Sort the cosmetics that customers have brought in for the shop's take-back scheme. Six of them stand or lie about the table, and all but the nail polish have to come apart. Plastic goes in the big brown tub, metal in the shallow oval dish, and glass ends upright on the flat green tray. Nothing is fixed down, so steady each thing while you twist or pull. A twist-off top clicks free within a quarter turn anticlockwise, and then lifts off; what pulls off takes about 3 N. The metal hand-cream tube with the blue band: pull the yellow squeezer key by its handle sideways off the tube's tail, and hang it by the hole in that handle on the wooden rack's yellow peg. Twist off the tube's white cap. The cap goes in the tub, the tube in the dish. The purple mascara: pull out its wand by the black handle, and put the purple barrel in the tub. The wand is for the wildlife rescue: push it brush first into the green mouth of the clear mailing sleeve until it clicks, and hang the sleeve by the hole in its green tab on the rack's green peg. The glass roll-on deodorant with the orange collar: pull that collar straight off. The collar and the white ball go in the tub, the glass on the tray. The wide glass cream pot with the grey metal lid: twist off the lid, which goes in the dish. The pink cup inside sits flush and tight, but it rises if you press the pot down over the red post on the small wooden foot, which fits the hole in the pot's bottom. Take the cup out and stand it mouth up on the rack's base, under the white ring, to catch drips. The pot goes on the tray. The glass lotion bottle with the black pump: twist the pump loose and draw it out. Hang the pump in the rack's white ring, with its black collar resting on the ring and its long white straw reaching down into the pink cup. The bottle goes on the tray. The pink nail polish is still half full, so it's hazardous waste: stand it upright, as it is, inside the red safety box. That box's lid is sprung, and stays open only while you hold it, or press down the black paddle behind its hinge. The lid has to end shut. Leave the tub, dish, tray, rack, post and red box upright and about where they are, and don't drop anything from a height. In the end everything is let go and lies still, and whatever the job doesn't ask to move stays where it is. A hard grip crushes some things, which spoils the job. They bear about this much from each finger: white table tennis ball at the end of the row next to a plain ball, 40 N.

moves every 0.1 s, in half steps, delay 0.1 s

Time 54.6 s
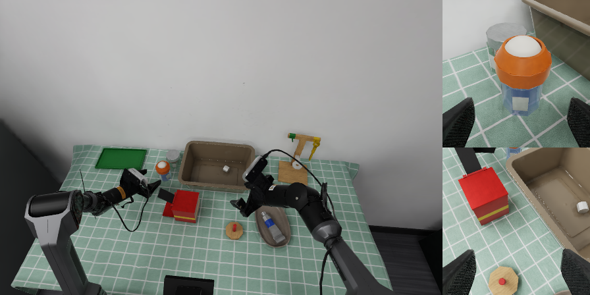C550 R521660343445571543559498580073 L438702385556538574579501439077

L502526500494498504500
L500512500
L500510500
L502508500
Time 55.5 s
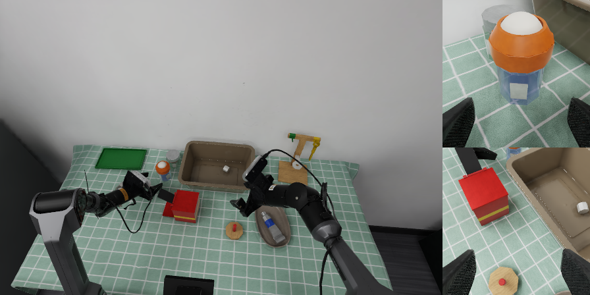C550 R521660343445571543559498581073 L438707385555542572580501439077

hold
hold
L511508515
L524516530
L538524549502500498500
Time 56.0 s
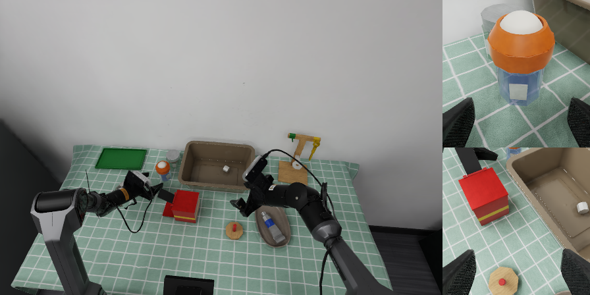C550 R521660343445571543559498581073 L439708386555542572580501439077

L542526559
L538522553
L529518544
L516510527
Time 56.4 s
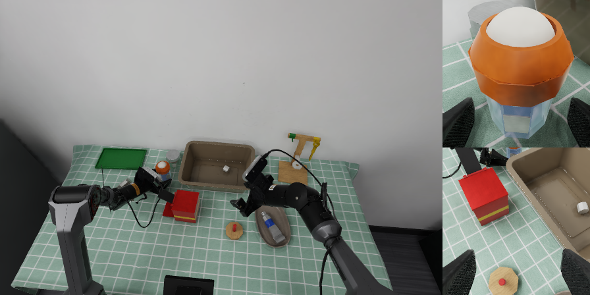C550 R521660343445571543559498581073 L446713394555541572579501439077

L505504514
L500498506
L500496504
L500496504
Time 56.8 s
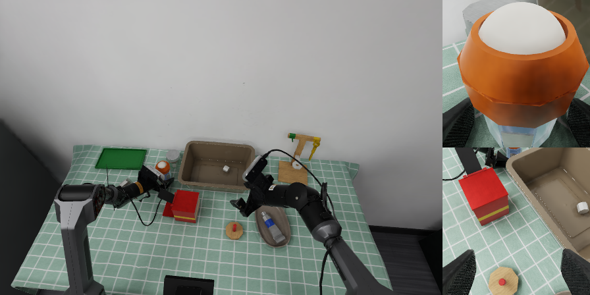C550 R521660343445571543559498581073 L447714396555542572579501439077

L500496504
L500496502
hold
hold
L500498500500500500460
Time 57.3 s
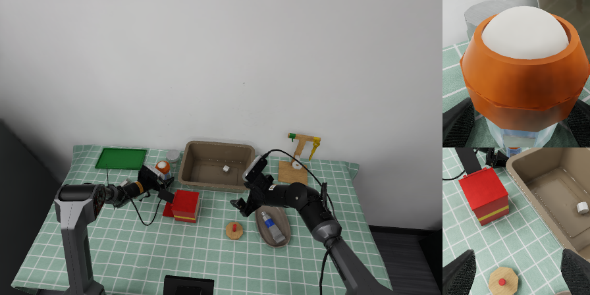C550 R521660343445571543559498581073 L447714396555541573580501439077

L500498500500500500460
L500498500500500500460
L500498500500500500460
L500498500502500500460
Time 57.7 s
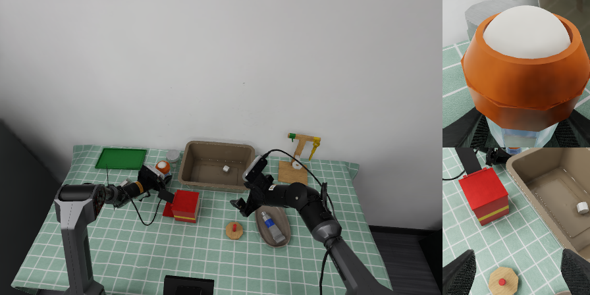C550 R521660343445571543559498581073 L447714396555541573580500440049

L500498500502500500460
L502472502
L502446504506502498490
L502404504506502496490
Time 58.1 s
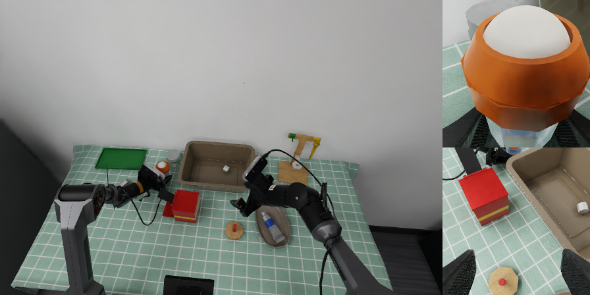C550 R521660343445571543559498581073 L447713397554542573580500440049

L506370502508504495490
L516364501507510491490
L524370502507514489490
L559388488507522487490
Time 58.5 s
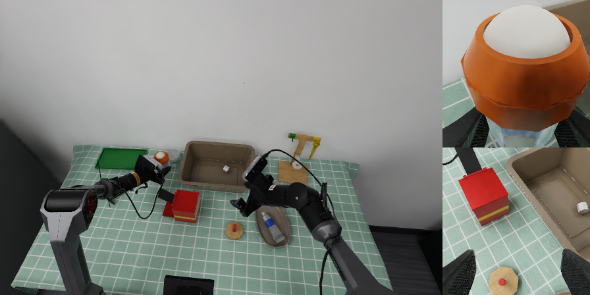C550 R521660343445571543559498581073 L449696397558538572578499438049

L590402470507530487490
L622424445505536492490
L649438425506540496490
L654456409506540500490
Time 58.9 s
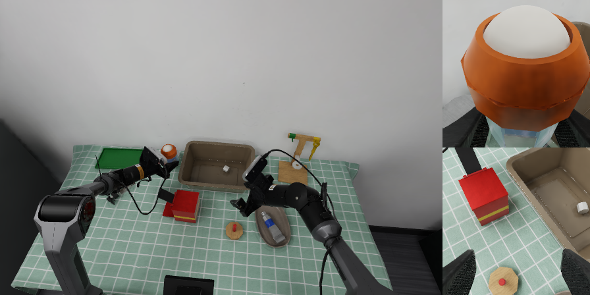C550 R521660343445571543559498581073 L463684393569535564569496428049

L649472397506538500490
L636496388508538499490
L628510385510538499490
L624508383508540501490
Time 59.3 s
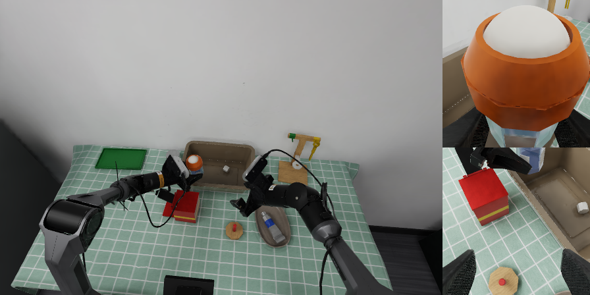C550 R521660343445571543559498581073 L488682376581534548551498414049

L626500379506544502490
L614494388502546504490
L603492395503544508490
L577490420503536508490
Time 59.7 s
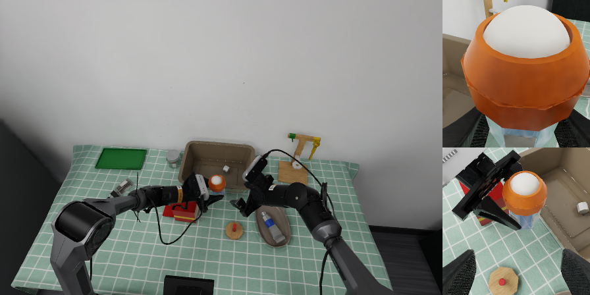C550 R521660343445571543559498581073 L508685357589536528530500405049

L556492442501526508490
L530492470500514504490
L513492489502506502490
L504492498
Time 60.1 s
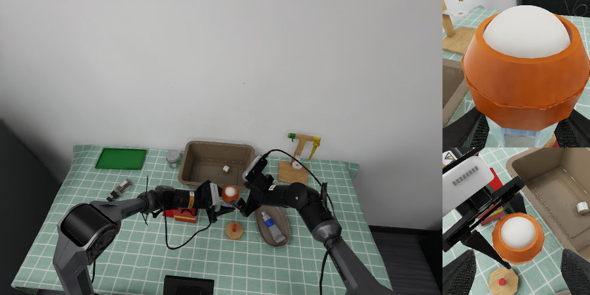C550 R521660343445571543559498581073 L517684348590540515516501401049

L502492502
L502490500
L502490500
L502492500
L502492500
L502494500
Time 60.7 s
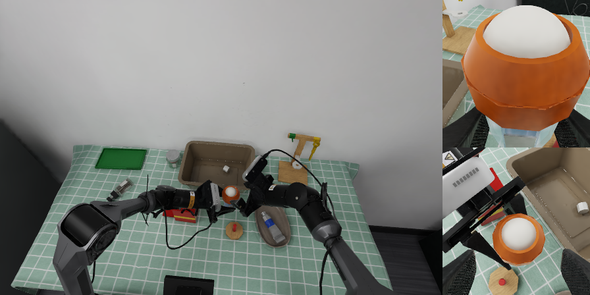C550 R521660343445571543559498581073 L517684348590540515516501401049

L502494498
L500496498
hold
hold
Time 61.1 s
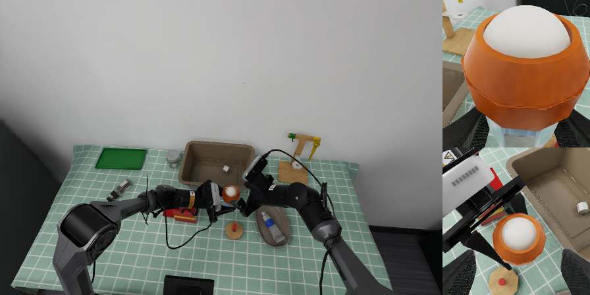C550 R521660343445571543559498581073 L517684348590540515516502401049

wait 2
R490510507
R481520515498500498500
R472532524
R468538530
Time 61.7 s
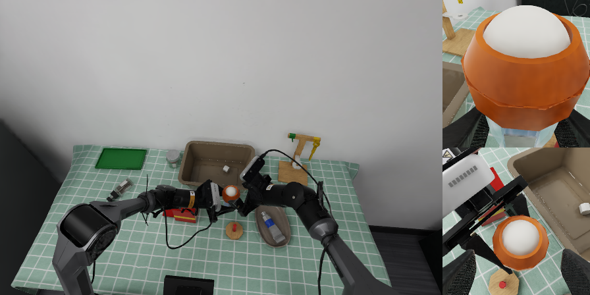C550 R519662345445572542558498581073 L517684348590540515516502401049

R472536528
R478528524
R487514515
R492504507
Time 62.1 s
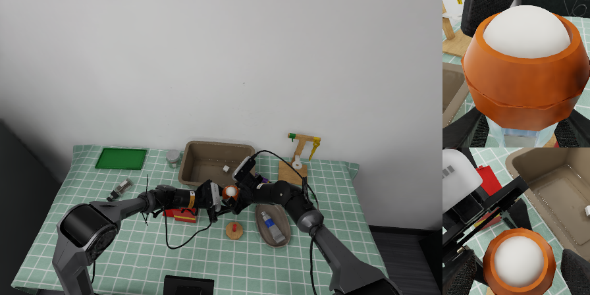C550 R514668348445573541559498581073 L517684348591540515516502401049

R498500502
hold
hold
R500500502502502500460
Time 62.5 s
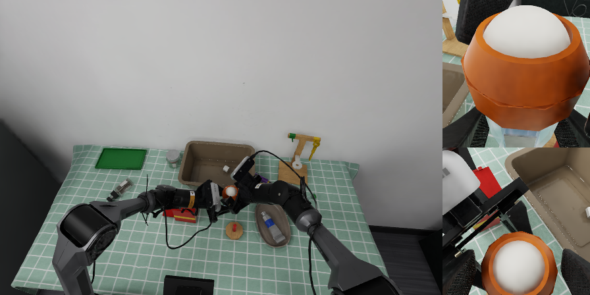C550 R514669349445572542559498581073 L517684348591540515516502401049

R500500502500502500460
R500500500500502500460
R502500500500502500460
R502500502500500500460
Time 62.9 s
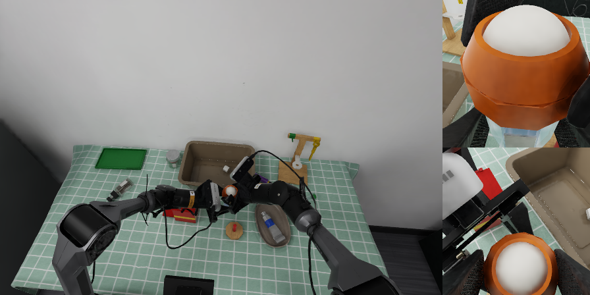C550 R513668349445572542559498581058 L517684348591540515516502401049

R504500502500502500460
R502494504502502500490 L500508500498500502490
R500488504504502502490 L496516500498500504490
R498478506506502502490 L496526500498500506490
R499468508506502504490 L496536500498500506490
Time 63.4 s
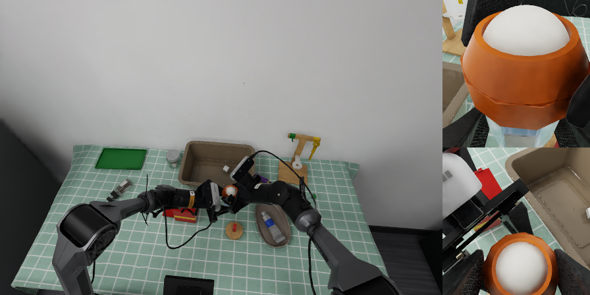C550 R513668349445572542559498580058 L517684348591540515516502401049

R500464504504500500490 L500538500498500502490
R500460498500498498490 L504538500498502498490
R498462498 L502538498
R498468500 L498540498496498504490
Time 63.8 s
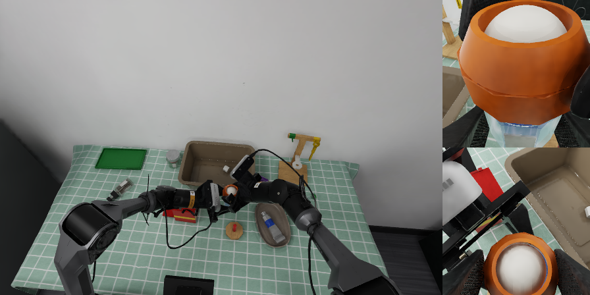C550 R514666349446573542560498580058 L518685348591538515515503401049

R500480496 L500526500
R499490492 L502514502
R499492492 L500512504
R499492490 L500514504
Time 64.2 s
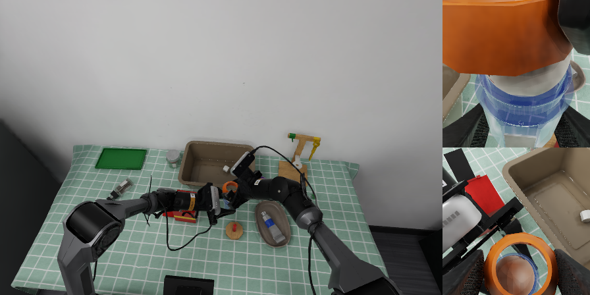C550 R513664350446572543560498580058 L517687347591538514514504401049

R499492492 L500514504
R500494496 L500510504
L498506502
hold
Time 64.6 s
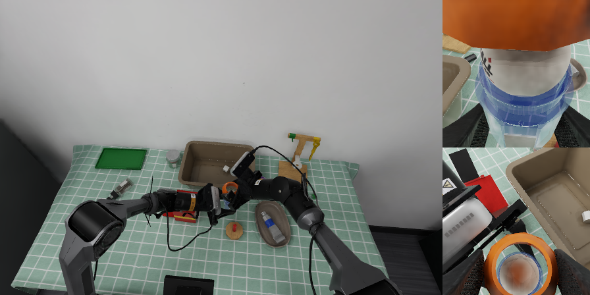C550 R513663349445573542559498581058 L517689348591539515515502401049

hold
hold
R501494518502502500490
R502488534
R497498566500504502490
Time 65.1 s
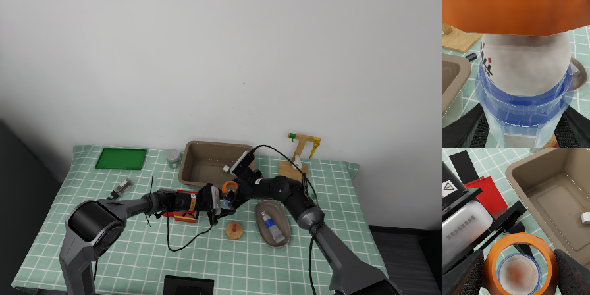C550 R513662350445572543559497581058 L517689348591540515515502401049

R492516591496504500490
R476550612492504501490
R462572621492502501490
R453590626492502501490
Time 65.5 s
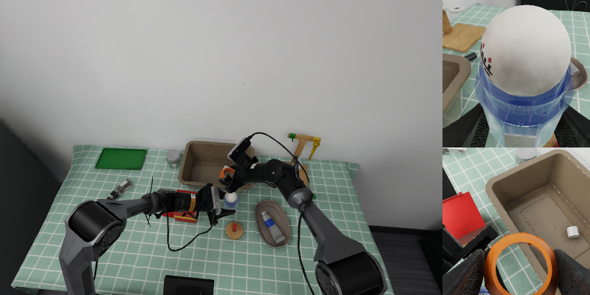C550 R511664365446572543560498580058 L517689348591540515515502401049

R447596626
R445596626500502504490
R441596624502502506490
R442598616504502506490
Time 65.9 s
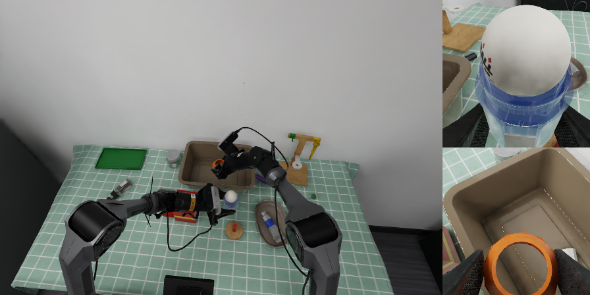C550 R503680385446574540560501580058 L517689348591540515515502401049

R445602608506502506490
R455600577504504506490
R463598551502504506490
R474584530
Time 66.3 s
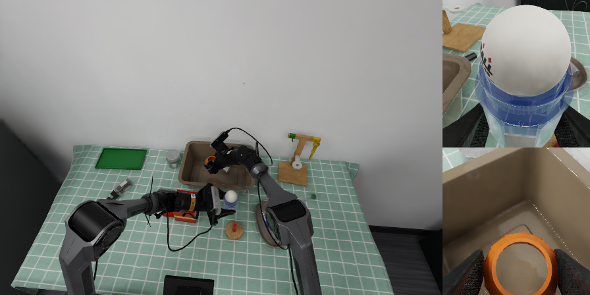C550 R496697400445572542561501579058 L517689348591540515515502401049

R477570522
R483550517
R487538513
R491522511
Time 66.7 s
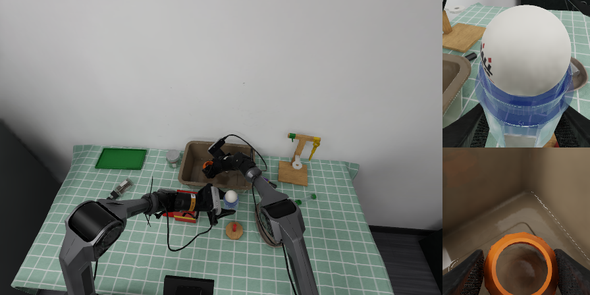C550 R493708403444572541561502579058 L517689348591540515515502401049

R493510509
R494504506
R494502504
R496504504
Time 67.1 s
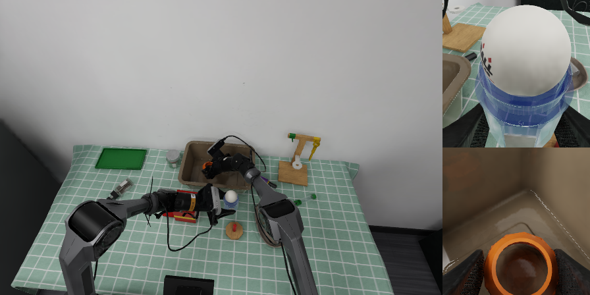C550 R492710403444572542561501579058 L517689348591540515515502401049

R496504504
R496504502
R498506500
R498504500
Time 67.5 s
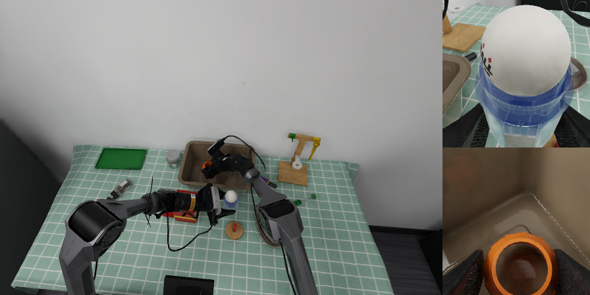C550 R492710404444571543562501579058 L517689348591540515515502401049

hold
R502504498
hold
hold
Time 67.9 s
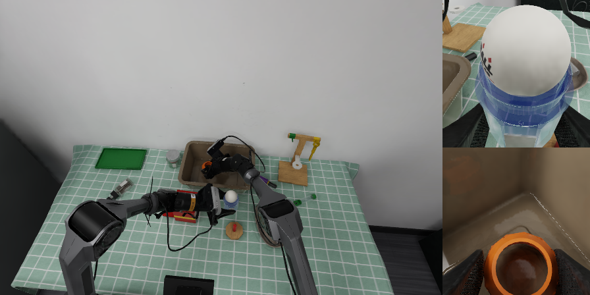C550 R492710404444571543562501579058 L517689348591540515515502401049

hold
R500502500500500500514
R502500500500500500514
R500500500500500500512
hold
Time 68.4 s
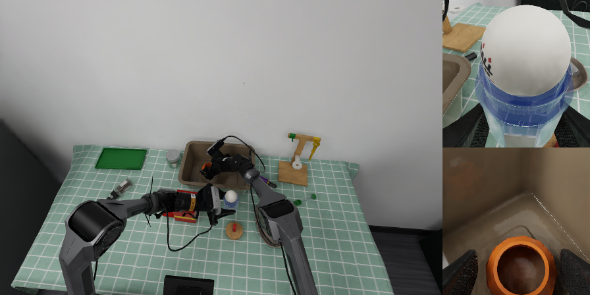C550 R492710404444571543562501579070 L517689348591540515515502401049

hold
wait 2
R511488491
R523476482
R521446482
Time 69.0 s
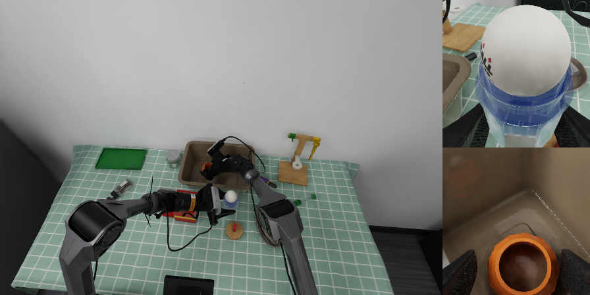C550 R492711403444571542561501579071 L517689348591540515515502401049

R518418493
R518394493
R519386483498500498500
R533386450496498496493
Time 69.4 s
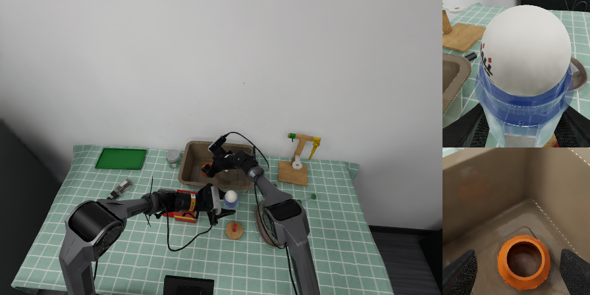C550 R494699401444571543561501579071 L517689348591540515515502401049

R548390418494498496493
R565398391496500498490
R572408379496500498494
R573412373498500500492
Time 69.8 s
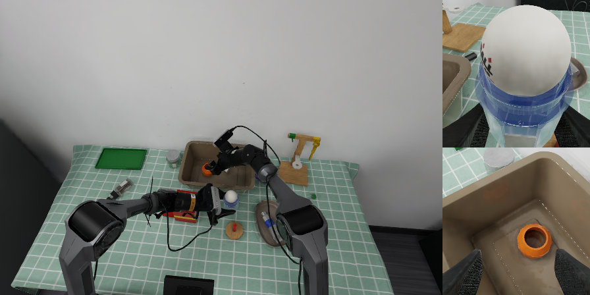C550 R501681388445572542561502579061 L517689348591540515515502401049

R569410371502500502495
R567416365
R566424361504498502500
R557456366502496498500
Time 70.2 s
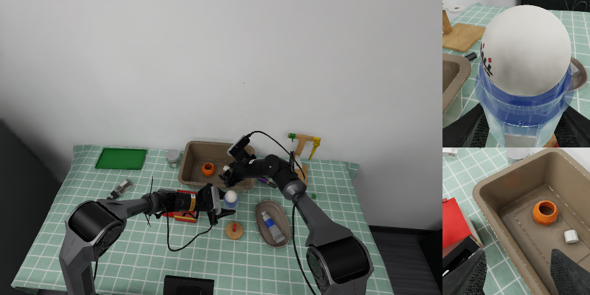C550 R512666366445571543562501578055 L517689348591540515515502401049

R547484372502494496500
R533506399500494494500
R525516424499494492500
R515510459500496494500
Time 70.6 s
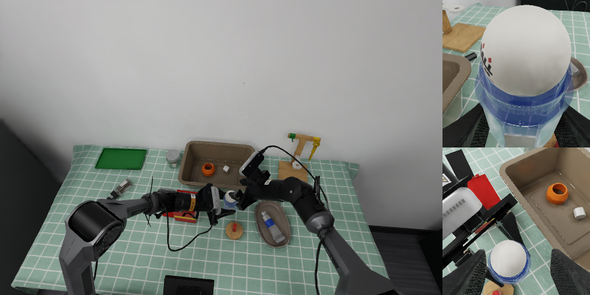C550 R519662347445571544560498580055 L517689348591540515515502401049

R511506479
R505502492
R504502496
R504502496
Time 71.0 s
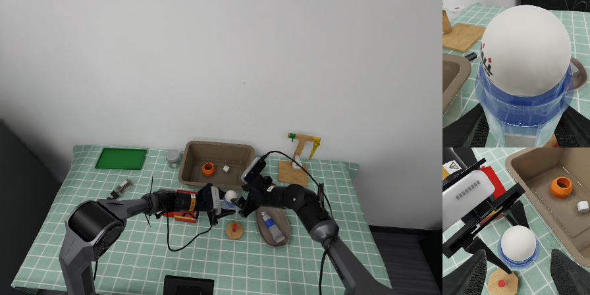C550 R520662344445571543560497580055 L517689348591540515515502401049

R504502496
R504502496
R502502496
hold
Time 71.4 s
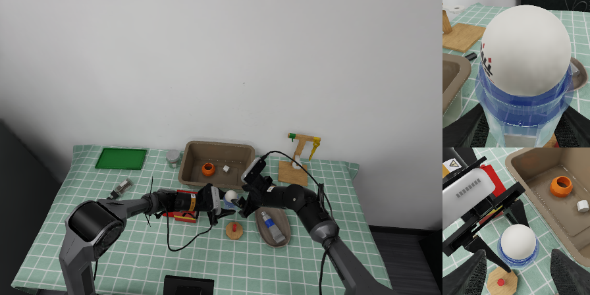C550 R520662344446572543559497580055 L517689348591540515515502401049

hold
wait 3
R493510509
R485522515500500502500
R474536526
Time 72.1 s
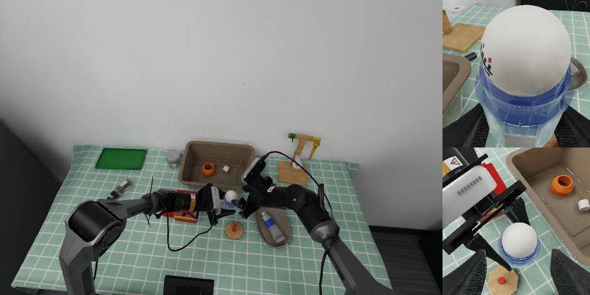C550 R521663343446572543559497581055 L517689348591540515515502401049

R464546535500502504500
R464542533
R468534528
R479520520
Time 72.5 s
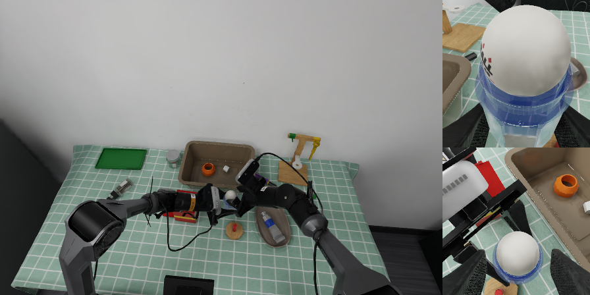C550 R517669347445572542559497581055 L517689348591540515515502401049

R487510513
R491504509
R492504507
R492504507
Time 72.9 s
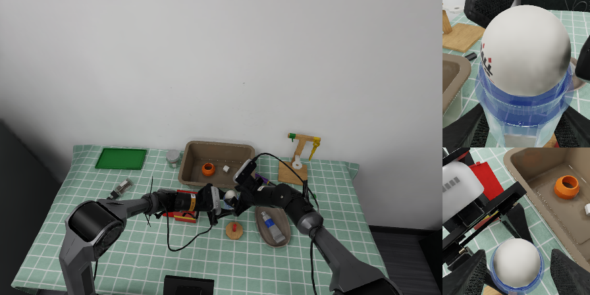C550 R515671348445572543559497581055 L517689348591540515515502401049

R492504507
R494502506500502502495
R496502504500500502495
R498500502500500500495
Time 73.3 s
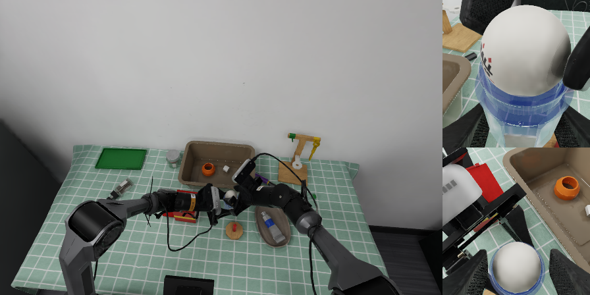C550 R515671349445572543560498580052 L517689348591540515515502401049

R498498500502500500495
R500498500502500500495
R502498500500500500495
R502500500500500500495
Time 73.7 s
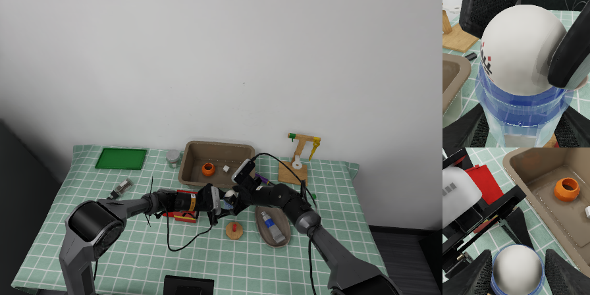C550 R514671349445571543559497580045 L517689348591540515515502401049

R502500500500500500495
R500500498500500500495
R502500500500500500495
R502500500500500500495
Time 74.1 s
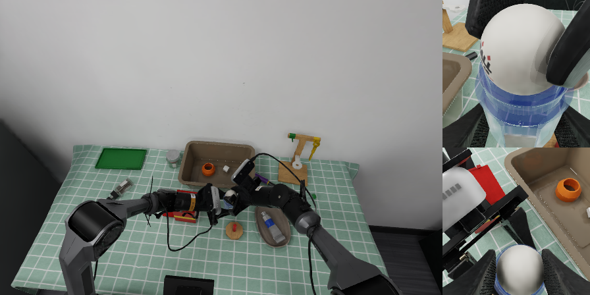C550 R514671349444571543559498581039 L517689348590540515516502401049

R502500500500500500495
R502500500500500500495
R502500500500500500508
hold
